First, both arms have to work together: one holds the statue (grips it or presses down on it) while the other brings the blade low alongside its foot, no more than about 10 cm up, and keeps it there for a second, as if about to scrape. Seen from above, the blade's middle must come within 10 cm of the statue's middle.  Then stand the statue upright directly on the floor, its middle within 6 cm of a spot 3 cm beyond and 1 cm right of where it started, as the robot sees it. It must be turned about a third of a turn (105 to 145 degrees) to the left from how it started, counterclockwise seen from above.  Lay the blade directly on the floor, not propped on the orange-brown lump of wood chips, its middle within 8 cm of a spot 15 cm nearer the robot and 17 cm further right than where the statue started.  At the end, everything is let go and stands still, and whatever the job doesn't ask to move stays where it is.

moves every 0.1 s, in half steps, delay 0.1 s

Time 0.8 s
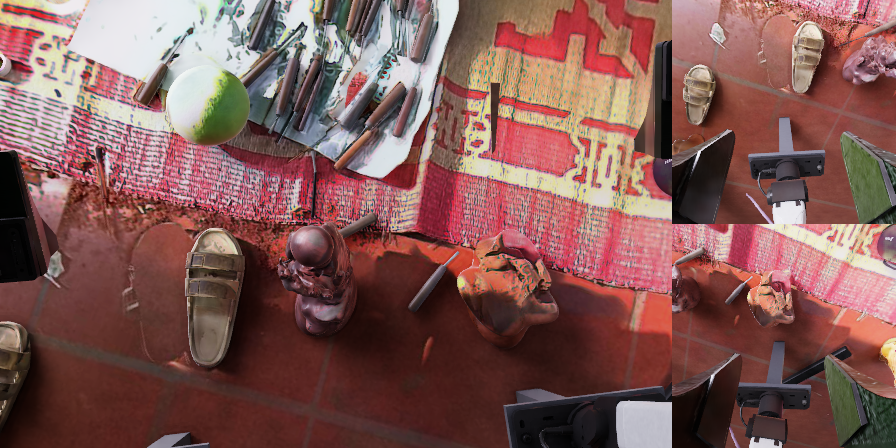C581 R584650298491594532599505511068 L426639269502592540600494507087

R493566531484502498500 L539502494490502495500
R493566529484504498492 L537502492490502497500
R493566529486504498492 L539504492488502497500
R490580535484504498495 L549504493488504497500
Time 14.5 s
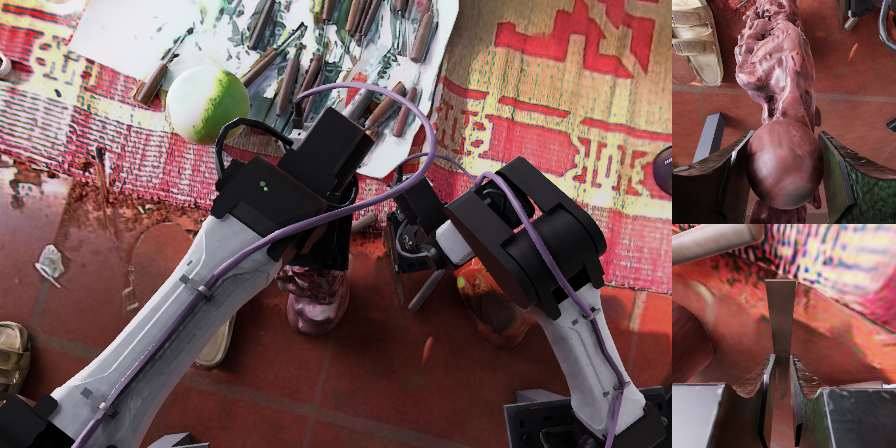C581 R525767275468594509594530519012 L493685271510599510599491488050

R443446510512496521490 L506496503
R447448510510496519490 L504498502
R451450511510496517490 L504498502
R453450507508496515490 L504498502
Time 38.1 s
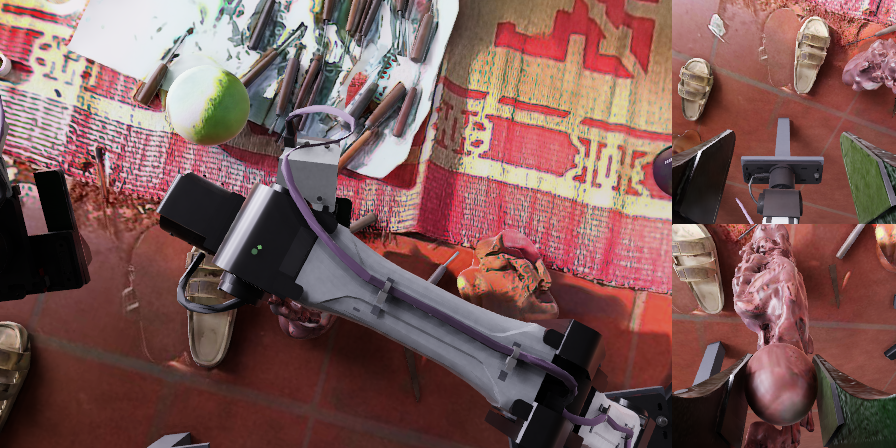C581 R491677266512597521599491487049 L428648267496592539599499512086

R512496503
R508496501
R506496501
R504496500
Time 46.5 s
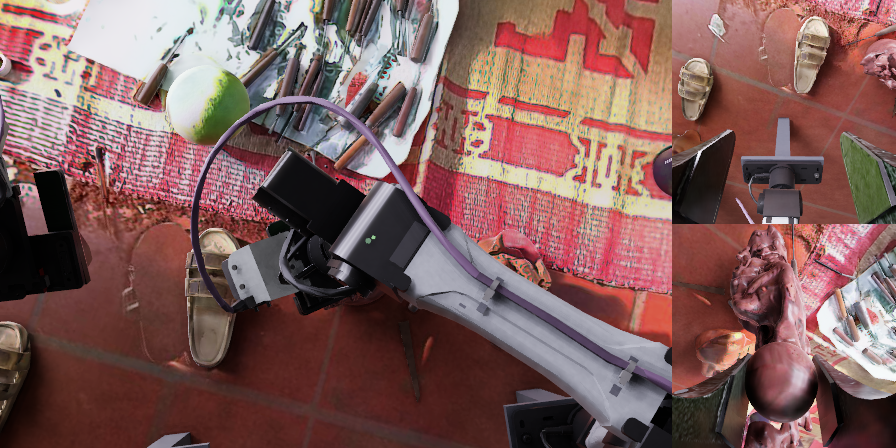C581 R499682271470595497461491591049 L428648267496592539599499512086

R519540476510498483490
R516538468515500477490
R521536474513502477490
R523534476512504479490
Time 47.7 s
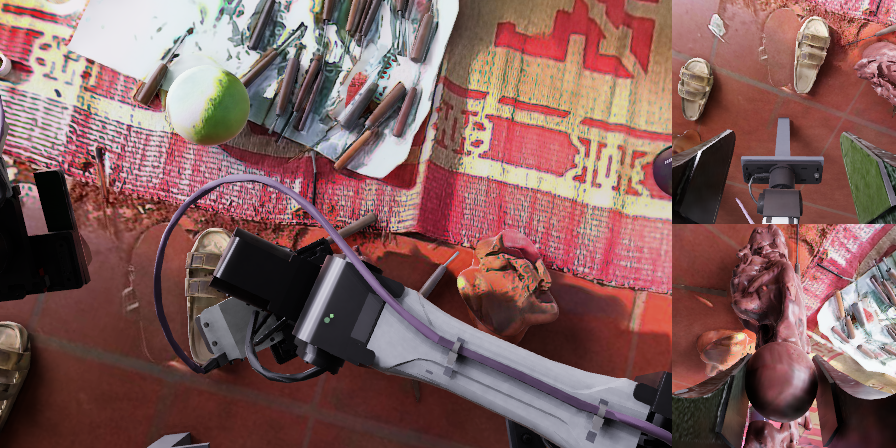C581 R494683260476597505458485590049 L428648267496592539599499512086

R518524498510504483490
R520524502510504483490
R520522504510502485490
R520522504508502485490
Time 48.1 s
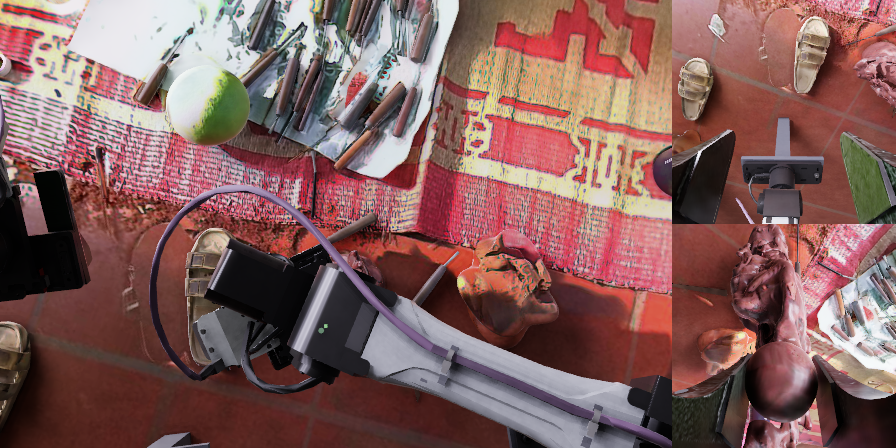C581 R493684259477597507458484589049 L428648267496592539599499512086

R521522506508502485490
R521522506508502485490
R521522506508502485490
R521522506508502485490
R521522506507502487490
R521522508507502487490
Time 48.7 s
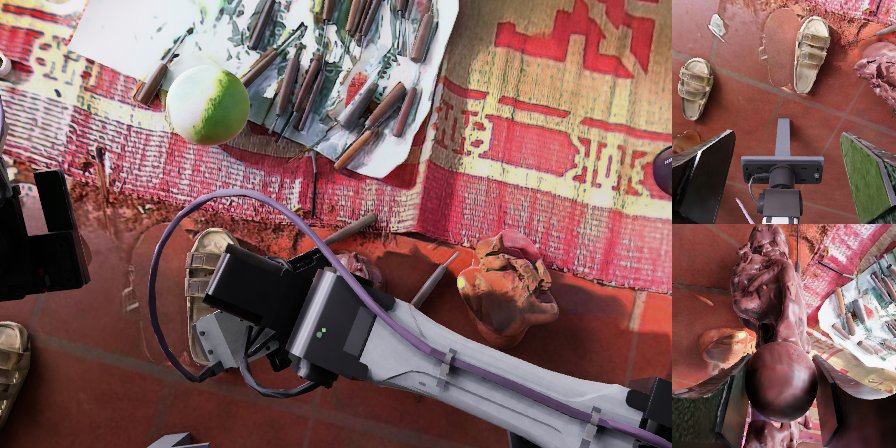C581 R493684259478597507459484590049 L428648267496592539599499512086

R519520508505502489490
R519520510505500489490
R519520510505500489490
R517520510503500490490
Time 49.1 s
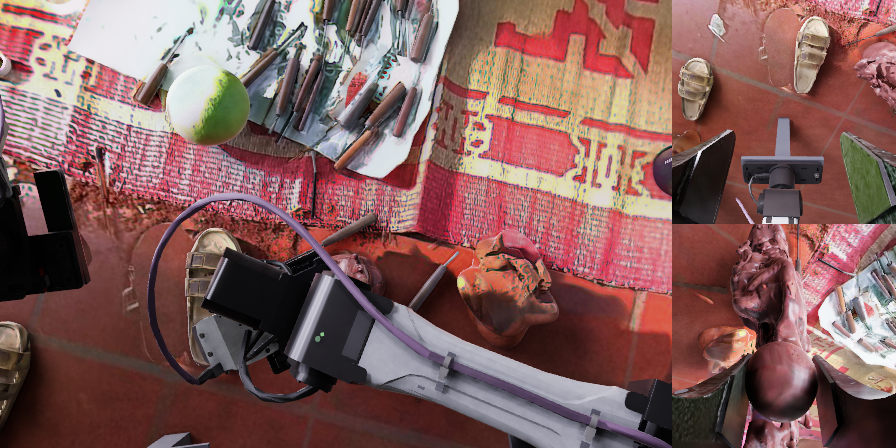C581 R494684258479597508459483590049 L428648267496592539599499512086

R515520510503500490490
R513520506503500492490
R511520505501498492490
R510520505501498492490
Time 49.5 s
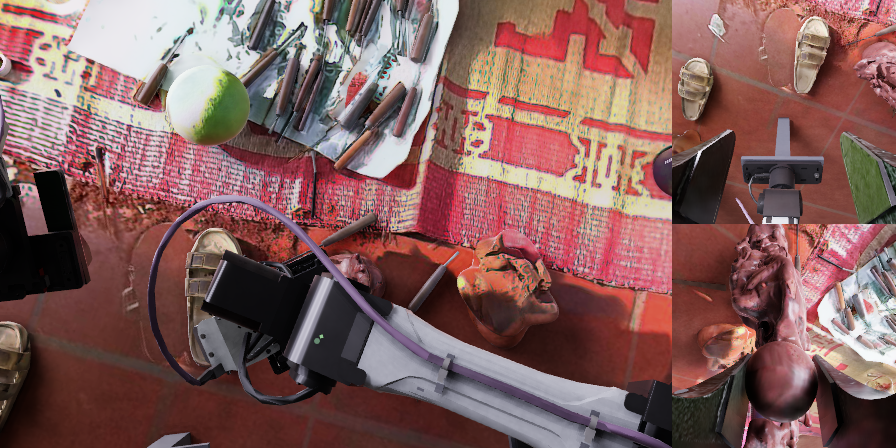C581 R494684258480598510459483589049 L428648267496592539599499512086

R510518503501500494490
R510518503501500494490
R506514503499500494539
R500508502499500494539
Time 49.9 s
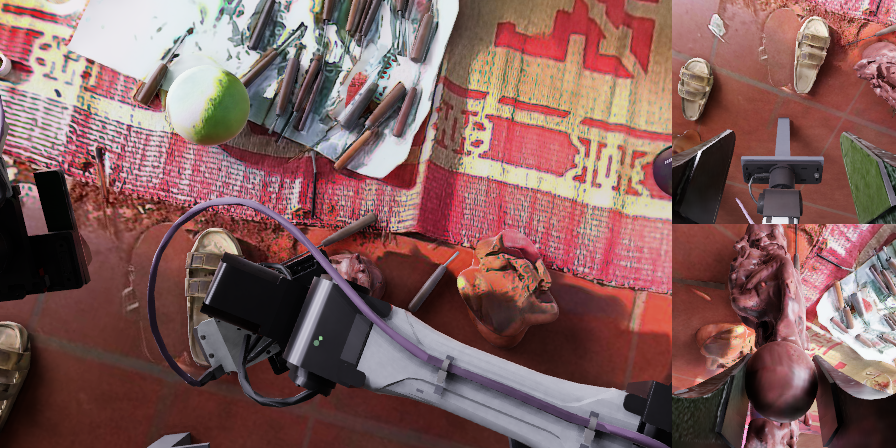C581 R494684259481597512459481589051 L428648267496592539599499512086

R501494494494500495533
R495480471482498500500
R499436458477498504500
R508404449473498503500
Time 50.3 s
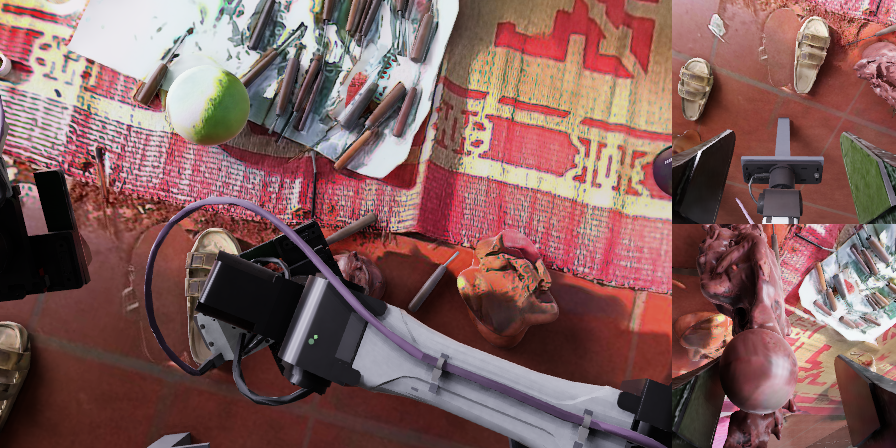C581 R495681264484596522459473587087 L428648267496592539599499512086

R524378442472498501500
R543372434470496499500
R573402440470496495500
R592430446470496495500
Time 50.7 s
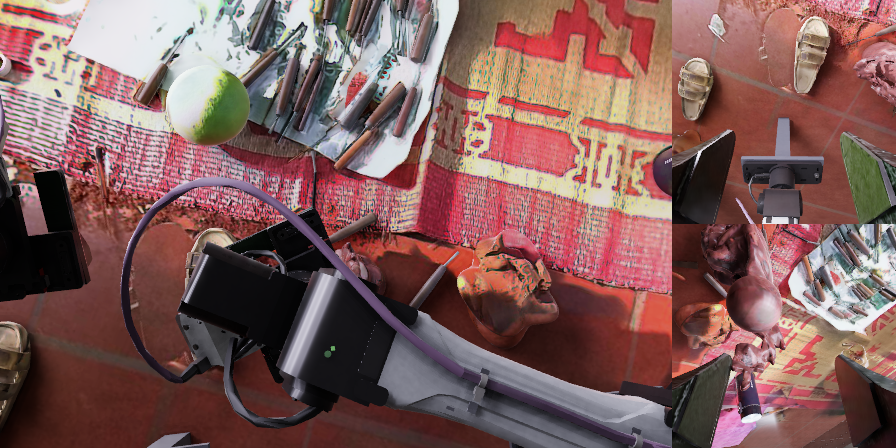C581 R495663264481595523460471587087 L428648267496592539599499512086

R604448447470496497500
R588462449470498499500
R587474445470496501500
R589486441468494500500
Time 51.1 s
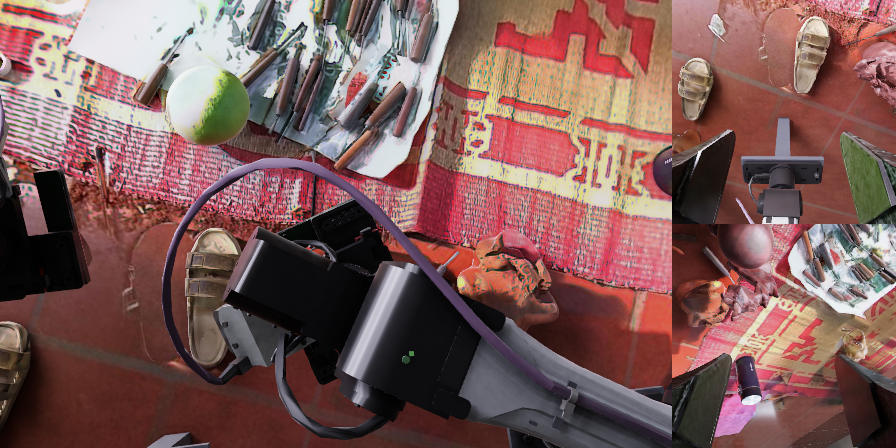C581 R506653265483595525460470587087 L428648267496592539599499512086

R601490443468494500500
R579488442467496504500
R573490436467494506500
R576500430467494506500
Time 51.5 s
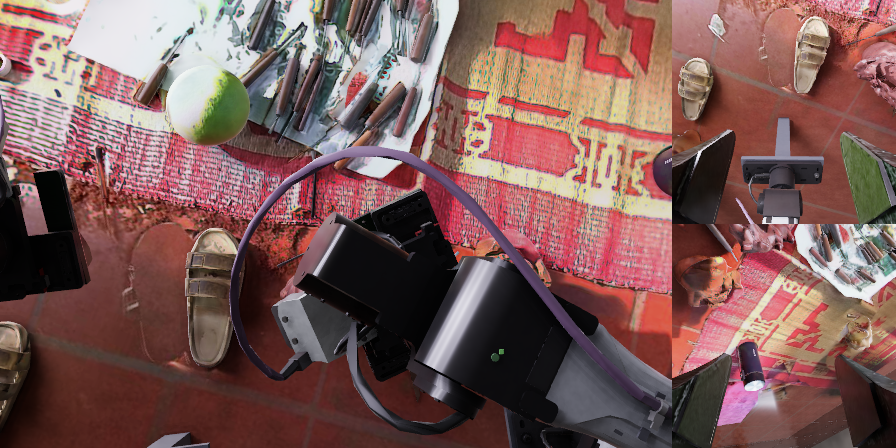C581 R520651266486596525460471587087 L428648267496592539599499512086

R590508427465494506500
R570504429467494508500
R558506426466492512500
R549514423466492512500
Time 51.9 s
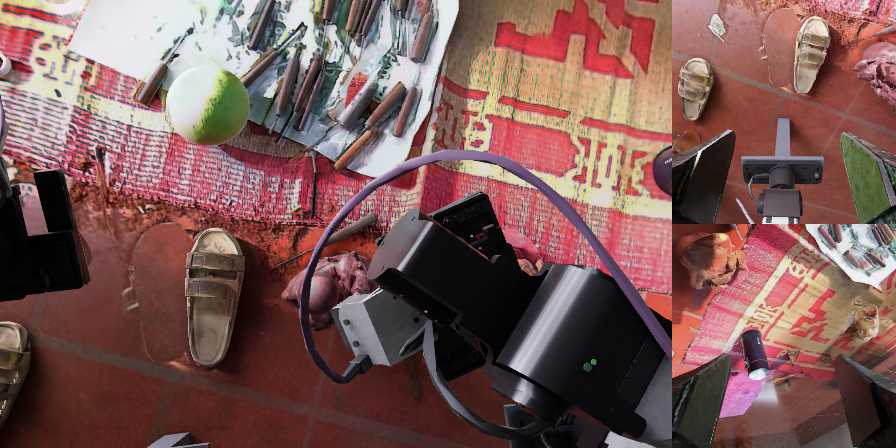C581 R533650265488596526460471587087 L428648267496592539599499512086

R549522423465494510500
R538516426466494512500
R528514427466494514500
R522516428466494514500
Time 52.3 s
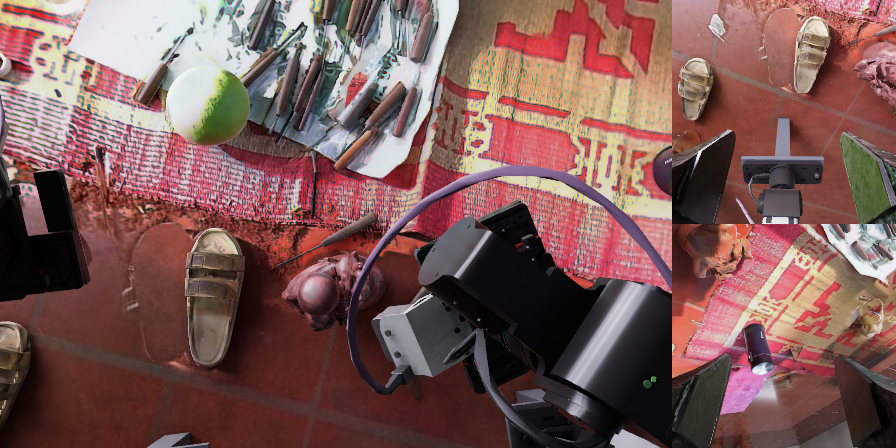C581 R541651263489596526459472587087 L428648267496592539599499512086

R516516429466494514500
R512516429466494514500
R510516431466494514500
R510518429466496514500
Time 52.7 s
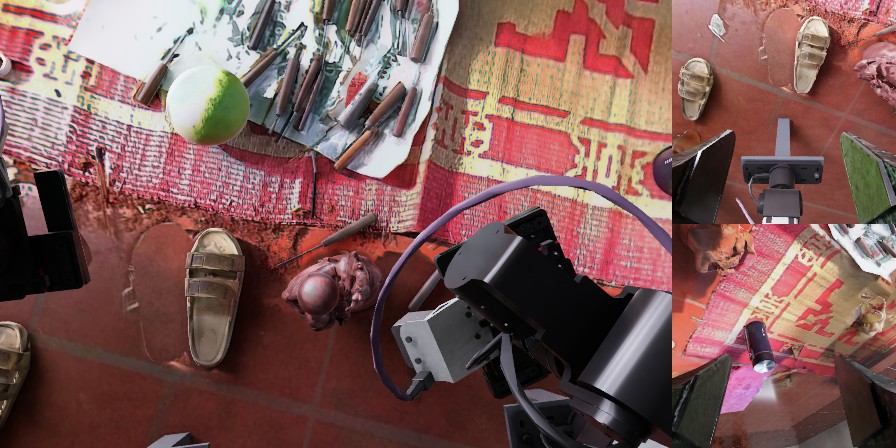C581 R545651262489596526458472586087 L428648267496592539599499512086

R510516429466496514500
R506516430466496516500
R499514434466496516500
R495514435466496516500
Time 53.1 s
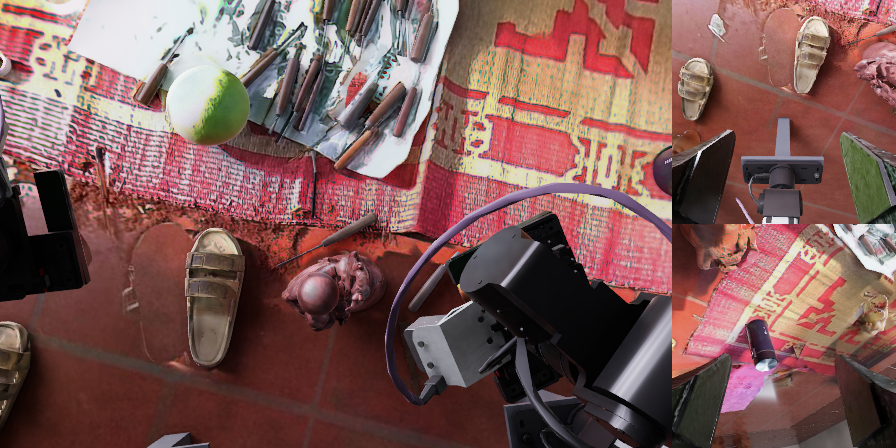C581 R547652262489596526458472586087 L428648267496592539599499512086

R493514435466496514500
R493514435466496514500
R493514435466496514500
R491512439468496515500
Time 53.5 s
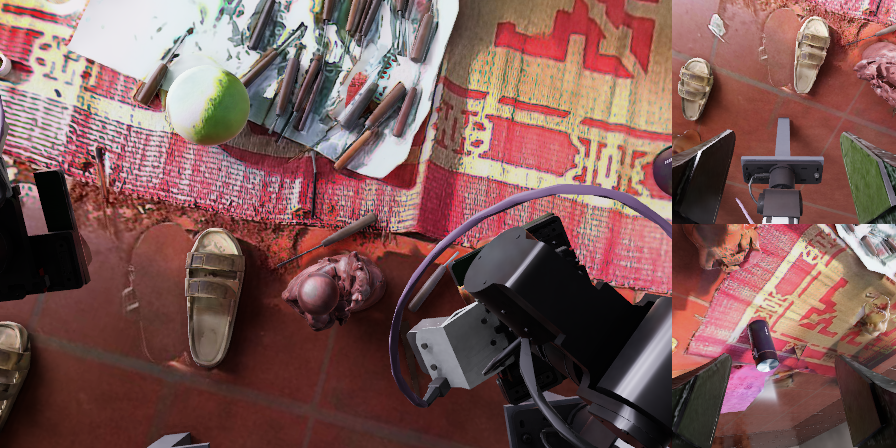C581 R548652261489596525458473587087 L428648267496592539599499512086

R488510448470496515500
R483510458474498513500
R481510468479498512500
R481506476485498512500
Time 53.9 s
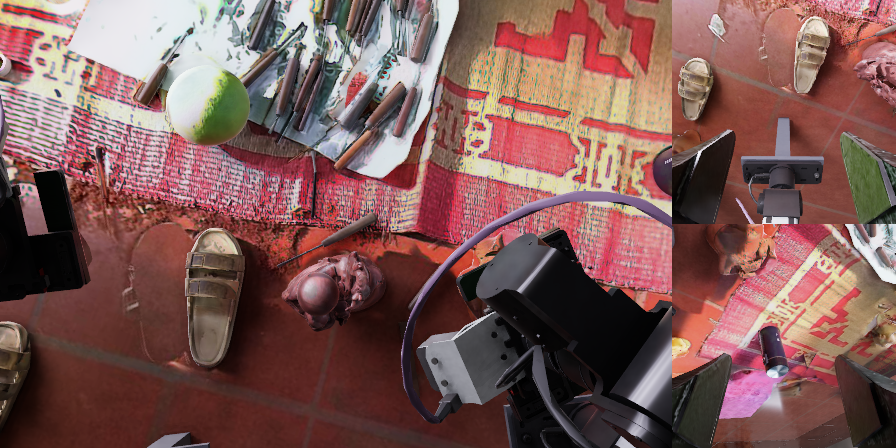C581 R549653256487598517458479588087 L428648267496592539599499512086

R482504484489498511500
R487502491493498507500
R490502495496498504500
R494500499
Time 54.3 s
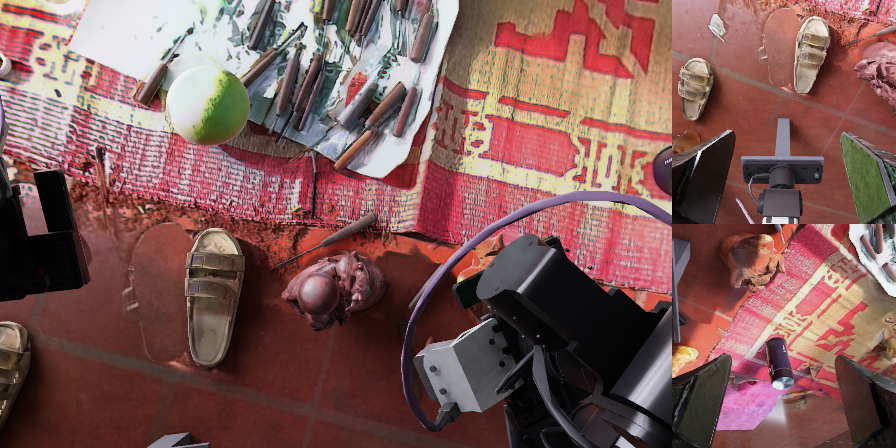C581 R547653253483598512458482589087 L428648267496592539599499512086

hold
hold
R500500504
hold
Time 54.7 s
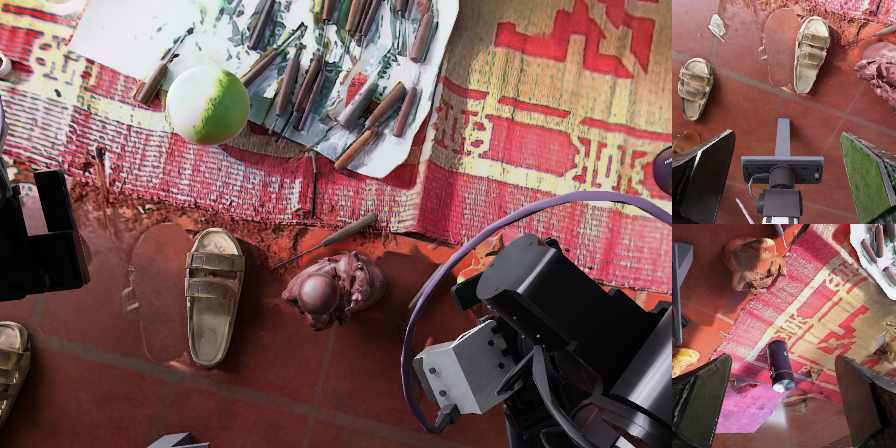C581 R547653253482598511458483589087 L428648267496592539599499512086

hold
hold
hold
hold
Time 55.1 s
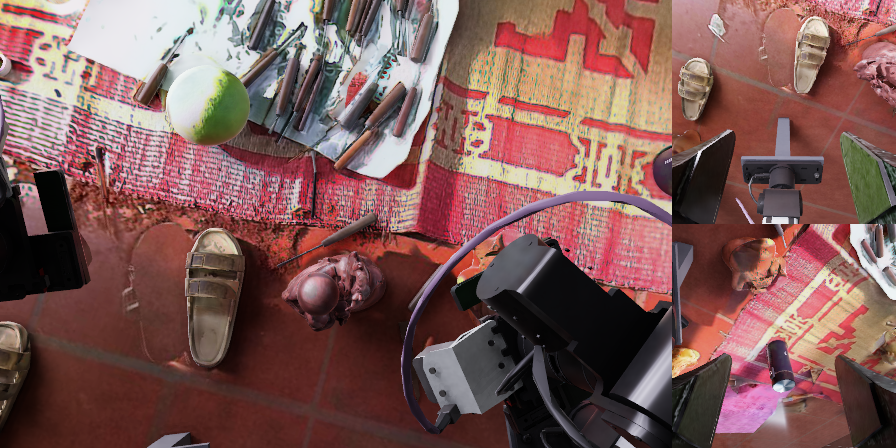C581 R547653253482598511458483589087 L428648267496592539599499512086

hold
hold
hold
hold
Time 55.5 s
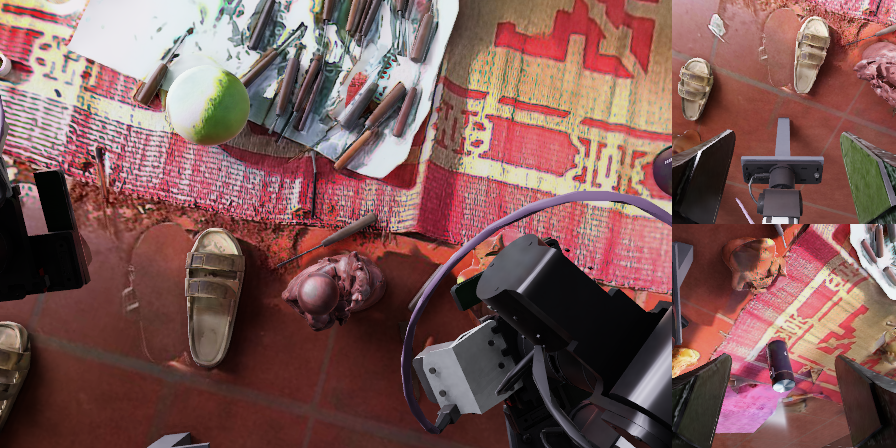C581 R547654253482598511458483589087 L428648267496592539599499512086

hold
hold
hold
hold
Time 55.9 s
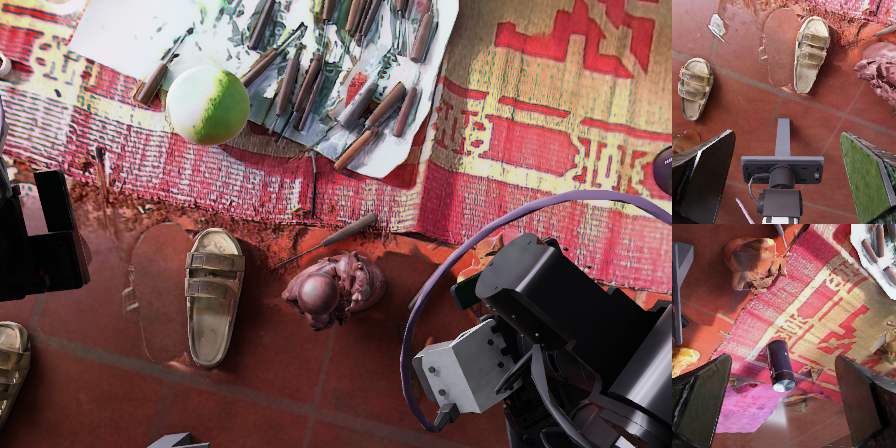C581 R547654253483598510458483589087 L428648267496592539599499512086

done
